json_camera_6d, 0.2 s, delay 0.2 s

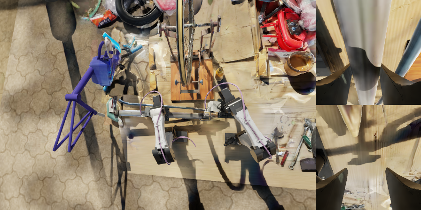R 431 32 1194, 6 13 99, 5 -99 13, 61. L 64 66 1345, 9 12 99, 5 -99 12, 42. Camera 1415, -23 -15 -96
{"right": {"position": [0.431, 0.032, 1.194], "rotation": [-0.997, -0.043, 0.062, 0.051, -0.990, 0.131], "gripper": 0.061}, "left": {"position": [0.064, 0.066, 1.345], "rotation": [-0.995, -0.038, 0.093, 0.049, -0.992, 0.120], "gripper": 0.042}}

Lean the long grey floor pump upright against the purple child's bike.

{"right": {"position": [0.431, 0.032, 1.194], "rotation": [-0.997, -0.043, 0.063, 0.051, -0.990, 0.131], "gripper": 0.062}, "left": {"position": [0.059, 0.050, 1.329], "rotation": [-0.996, -0.028, 0.079, 0.031, -0.998, 0.046], "gripper": 0.000}}
